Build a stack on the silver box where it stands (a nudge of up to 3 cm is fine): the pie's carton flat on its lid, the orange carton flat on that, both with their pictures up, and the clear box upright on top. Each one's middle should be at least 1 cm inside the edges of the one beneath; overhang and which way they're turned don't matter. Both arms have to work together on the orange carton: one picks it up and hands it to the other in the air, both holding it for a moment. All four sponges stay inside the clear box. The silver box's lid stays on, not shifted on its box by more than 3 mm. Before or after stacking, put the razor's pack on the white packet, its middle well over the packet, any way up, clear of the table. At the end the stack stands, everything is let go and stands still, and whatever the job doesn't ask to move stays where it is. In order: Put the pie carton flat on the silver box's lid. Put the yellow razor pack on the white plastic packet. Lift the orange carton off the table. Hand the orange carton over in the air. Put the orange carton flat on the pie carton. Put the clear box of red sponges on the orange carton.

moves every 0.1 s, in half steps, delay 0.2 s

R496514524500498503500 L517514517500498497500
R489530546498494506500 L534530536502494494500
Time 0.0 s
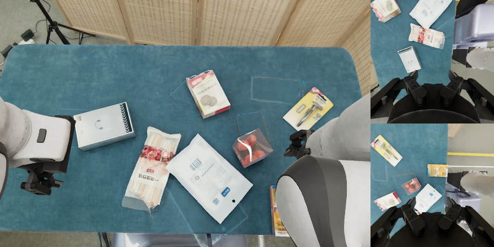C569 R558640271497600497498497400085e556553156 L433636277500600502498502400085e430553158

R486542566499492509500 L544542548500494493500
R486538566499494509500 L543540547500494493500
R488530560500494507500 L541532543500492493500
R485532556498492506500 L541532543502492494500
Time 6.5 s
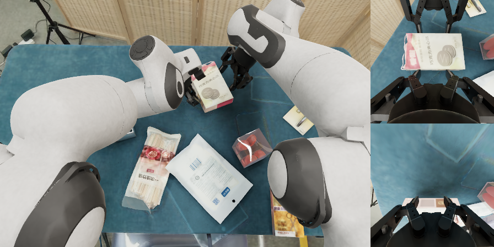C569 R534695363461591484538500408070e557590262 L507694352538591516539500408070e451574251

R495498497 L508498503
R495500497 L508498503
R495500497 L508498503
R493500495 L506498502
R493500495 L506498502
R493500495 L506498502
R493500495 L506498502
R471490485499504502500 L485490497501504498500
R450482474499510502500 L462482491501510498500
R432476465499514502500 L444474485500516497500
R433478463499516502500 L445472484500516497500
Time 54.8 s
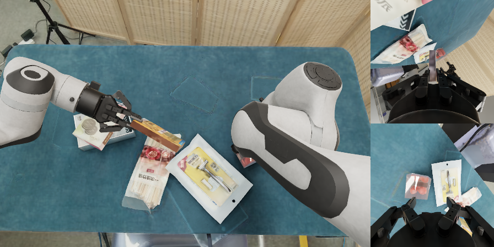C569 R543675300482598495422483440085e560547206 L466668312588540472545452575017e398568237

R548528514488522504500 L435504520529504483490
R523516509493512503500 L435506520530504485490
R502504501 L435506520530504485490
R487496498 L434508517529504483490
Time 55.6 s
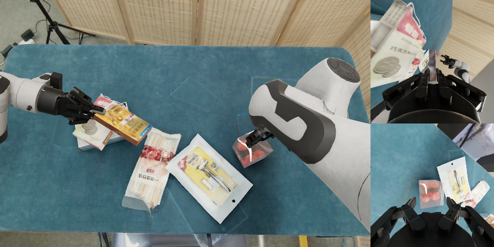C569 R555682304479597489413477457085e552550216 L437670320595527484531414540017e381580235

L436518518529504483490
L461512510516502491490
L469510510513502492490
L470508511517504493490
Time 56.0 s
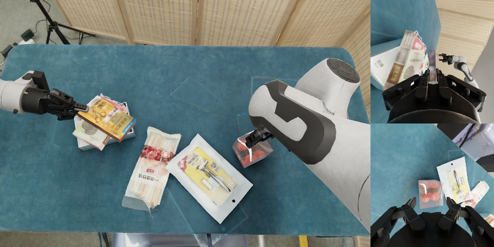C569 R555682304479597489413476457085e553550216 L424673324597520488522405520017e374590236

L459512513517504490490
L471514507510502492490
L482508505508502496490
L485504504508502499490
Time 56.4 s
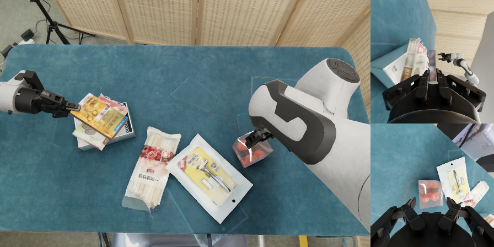C569 R555682304479597489413476457085e553550216 L418675326598516488517402509017e371597237

L481506506508502496490
L482510505506500495490
L485508504505500496490
L486504502507502497490
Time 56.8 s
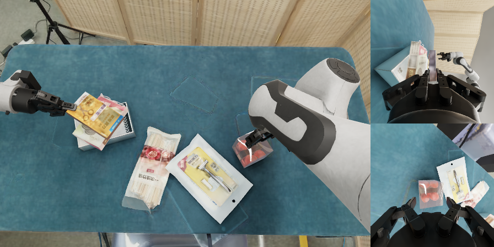C569 R555682304479597489413476457085e553550216 L415676327598515488515401504017e370600238

L486504502507502497490
L490508503
L494506501
hold
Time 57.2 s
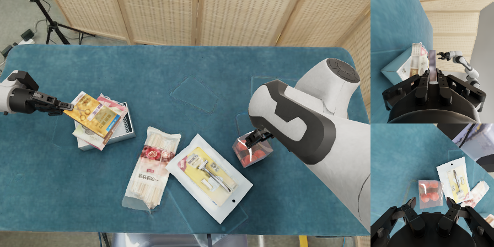C569 R555682304479597489413476457085e553550216 L412677328599513489513401500017e369603238

hold
hold
hold
hold
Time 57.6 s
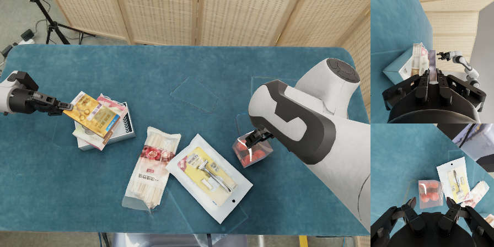C569 R555682304479597489413476457085e553550216 L411678328599512489512401499017e368604238

hold
R501496496 L500512500
R502492494 L500526500
R502508494 L500532503
R502528497 L500530503
R500538500 L499518502503500500517
R496532502 L499510502503500500517
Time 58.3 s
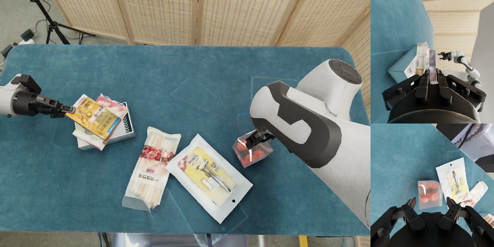C569 R555681303478597489413476457085e554549215 L411682328599512488512401500017e369606239

R491514499502500497500 L499512502500500500517
R491508496505500493500 L500516503500500500509
R490508493508500486500 L500514503
R492508494509500480500 L500512503
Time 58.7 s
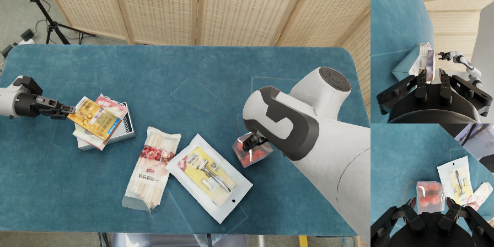C569 R554688302480597490413477457085e550551219 L411685328599512488512401499034e368608240

R497510498512500476500 L482506502
R501510498512500476500 L465504505
R504516498509500484500 L454500507
R503522500505500489500 L455500508
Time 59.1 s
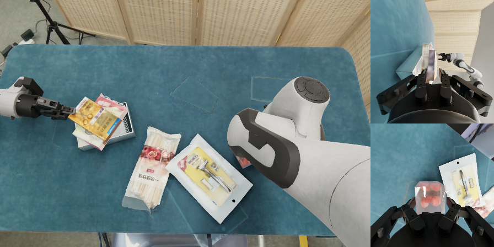C569 R552690302493600497411493455085e550550216 L409686328599513488513401498034e368610241

R506526502 L460490509
R502530504 L457482506
R499518504500500500460 L452470506
R504506505500500500460 L452466506
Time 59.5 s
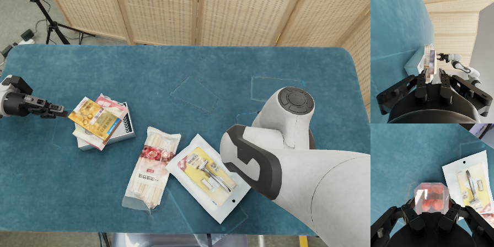C569 R553694301500600500411500455085e547551218 L400685329599512488512401498034e368614242

R502498504500500500460 L455464508
R500500500500500500460 L457466509
R499486502500500500460 L475482507
R499472502500500500460 L493496503
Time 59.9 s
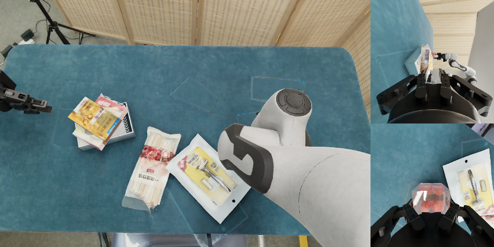C569 R553696301500600500410500455080e545552219 L390678330598513488513401498034e368616242

R500458500 L506506502
R503460500
R504470498
R501478498
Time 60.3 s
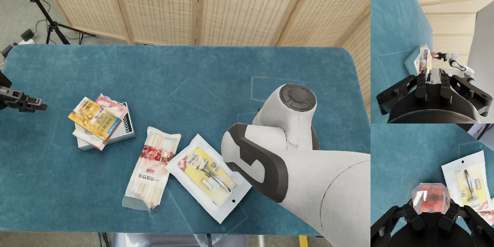C569 R552690302500600500411500455080e549550215 L389676330598513488512401499034e368618243

R501482498
R500482500
R503484500
R500484500
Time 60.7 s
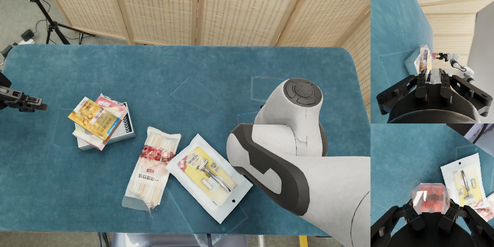C569 R553685302500600500411500455080e554548211 L388676331598512488512401499034e368618243

R500484500
R502484501
R502492501
hold
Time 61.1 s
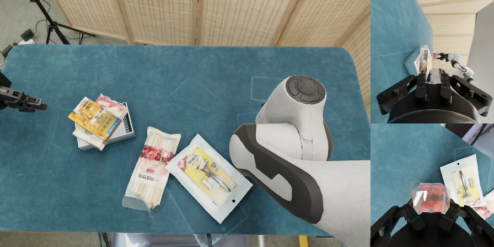C569 R552682302500600500411500455080e557548209 L388676331599512488512401499034e368618243

hold
hold
R479492505
R454482509
R436476511
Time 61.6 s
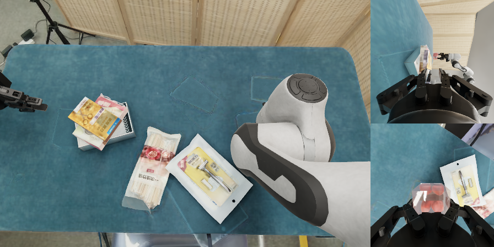C569 R552681302500600500411500455080e558548209 L388676331599512488512401499034e368618243

R437476510
R442478510
R438478512
R436478511
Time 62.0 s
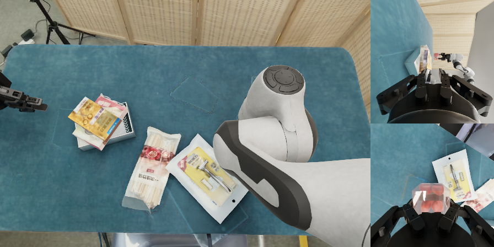C569 R540677304500600500411500455080e556547208 L388676331599512488512401499034e368618243

R438482512
R438482512
R436482514
R438484512
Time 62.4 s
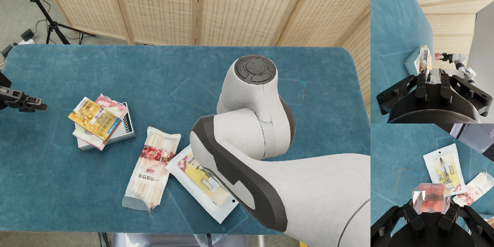C569 R527673306500600500411500455080e552548209 L388676331599512488512401498034e368618243

R438484512
R438486512
R435486513
R435488513
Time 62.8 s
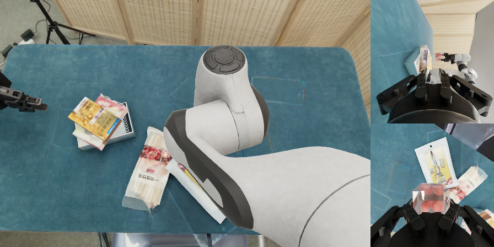C569 R513670308500600500411500455080e547549211 L388676331599512488512401498034e368618243

R435488513
R436486514
R436488514
R434490515
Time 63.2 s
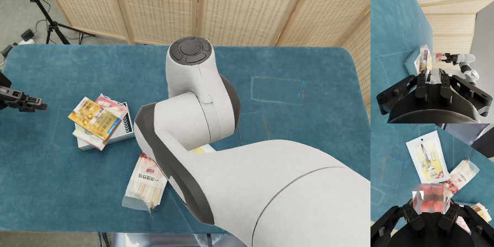C569 R500667311500600500411500455080e540550213 L388676331599512488512401498034e368618243

R434492515
R434492515
R435490513
R435492513
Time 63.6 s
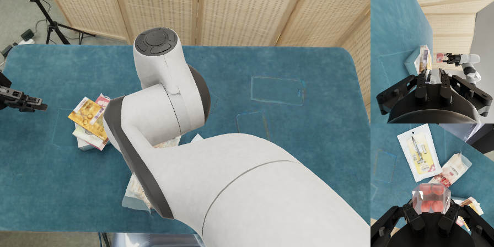C569 R486665313500600500411500455080e533553215 L388676331599512488512401498034e368618243

R435494513
R434496515e472520522
R434496515e472522522
R435494516
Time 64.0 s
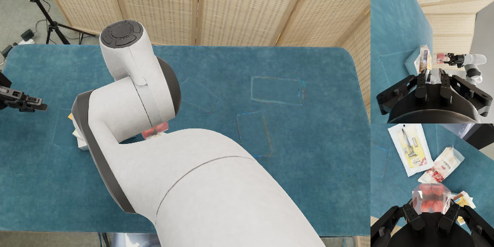C569 R474664315500600500411500455080e526556217 L388676331599512488512401499034e368618243

R436496514
R430498512
R434498515
R435498516
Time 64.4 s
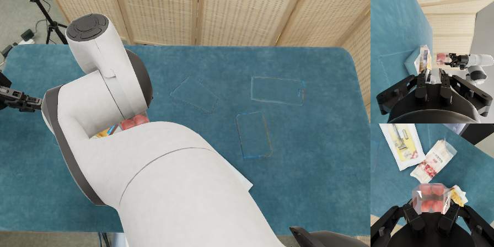C569 R460663318500600500411500455080e520561221 L388676331599512488512401499034e368618243

R434498515
R434502515
R434502515
R438502515
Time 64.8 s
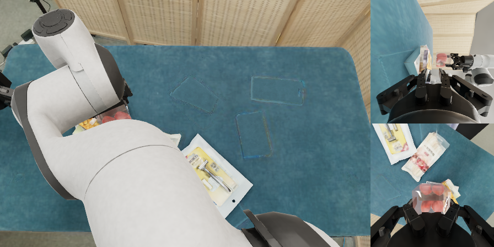C569 R445664320500600500411500455080e512569226 L388676331599512488512401499034e368618243

R446502514
R459502510
R470508508
R477510506
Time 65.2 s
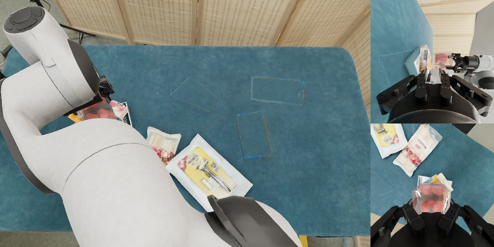C569 R433665323501600500411501455080e505578230 L388676331599512488512401499034e368618243

R481512506
R487508505
R493508503
R497510500
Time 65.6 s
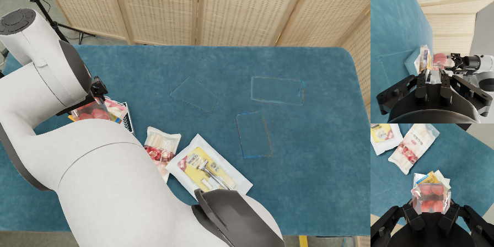C569 R428667324501600500411501455080e503582232 L388676331599512488512401499034e368618243

R499514502
R499516502
R499512502
R499504502
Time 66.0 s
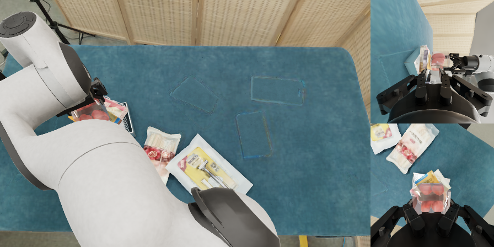C569 R428669324501600500411501455080e502584232 L388676331599512488512401499034e368618243

hold
hold
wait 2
R500500500500500500514
R500502500500500500505
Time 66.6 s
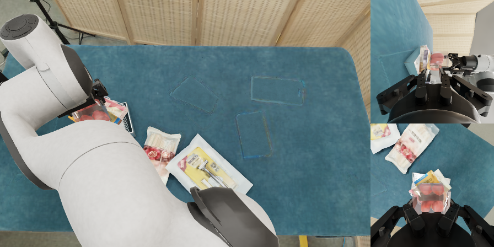C569 R428670324501600500410500455080e502584232 L388676331599512488512401499034e368618243

R500500500500500500505
hold
R500480500
R500460500
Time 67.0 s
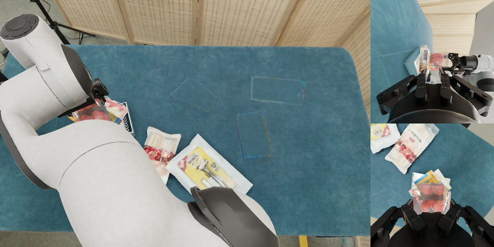C569 R428670324500600500410500455085e502584232 L388676331599512488512401499034e368618243

R503444500
R506444499
R514452488
R520454478
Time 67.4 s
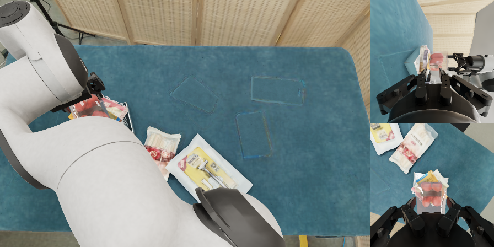C569 R428662324500600500411500455085e504582232 L388676331599512488512401499034e368618243

R528454471
R530456472
R519478484
R509496494
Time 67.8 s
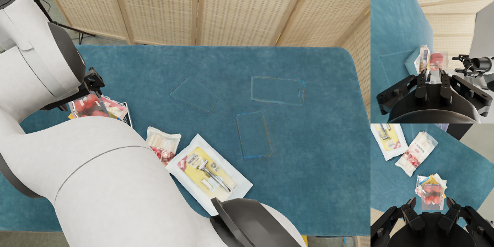C569 R431652320500600500411500455085e507575228 L388676331599512488512401499034e368618243

R500508500
R500504500
R500498500
hold
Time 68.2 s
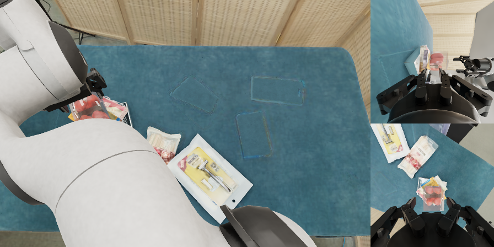C569 R433650318500600499411500455085e508572227 L388676331599512488512401499034e368618243

hold
hold
hold
hold
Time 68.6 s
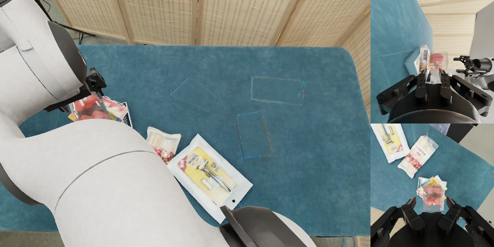C569 R433650318500600500411500455085e508572226 L388676331599512488512401499034e368618243

hold
hold
hold
hold
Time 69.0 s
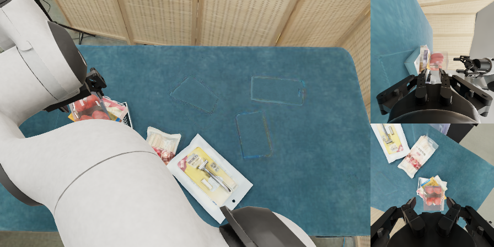C569 R433650318500600500410500455085e508572226 L388676331599512488512401499034e368618243

hold
hold
hold
hold
